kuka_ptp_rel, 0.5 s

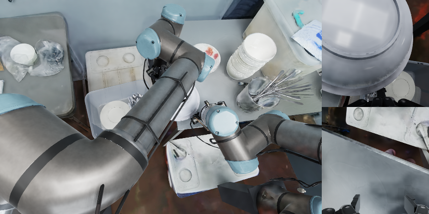R joints 109 -78 135 -161 -113 0, 423 -227 41, 34 -30 -89, -21 90 -38, 74. L joints 44 -38 54 -93 -94 -59, 601 -55 34, -22 12 -97, -23 96 17, 0. Camera 259 88 701, 31 -18 -93, -22 -97 11

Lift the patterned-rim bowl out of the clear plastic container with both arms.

R: PTP_REL {A1 -1.00, A2 0.34, A3 1.46, A4 -1.22, A5 -0.12, A6 -0.68}
R: GRIP(74.2)
L: PTP_REL {A1 -0.61, A2 1.43, A3 -0.69, A4 -0.62, A5 -1.04, A6 0.05}
